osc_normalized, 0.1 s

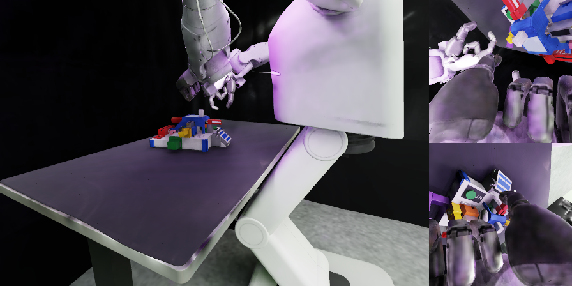R 403 -84 146, -30 24 -92, -94 -25 24, 36, tips -41 -72 200, -37 -115 199, -18 -75 99, 1 -78 90, 19 -87 80. L 431 60 201, 16 -69 -70, 97 24 -2, 35, tips -46 74 198, -44 118 198, -17 75 101, 3 76 93, 21 82 84. Camera -30 775 243, 47 -85 -26, -88 -48 0

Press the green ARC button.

[-0.001, 0.002, 0.012, 0.000, 0.000, 0.000, 0.18, 0.000, 0.000, 0.000, 0.000, 0.000, 0.000, 0.000, 0.000, 0.000, 0.000, 0.000, 0.000, 0.000, 0.000, 0.000, 0.000, 0.002, 0.007, 0.000, 0.000, 0.000, 0.22, 0.000, 0.000, 0.000, 0.000, 0.000, 0.000, 0.000, 0.000, 0.000, 0.000, 0.000, 0.000, 0.000, 0.000, 0.000]
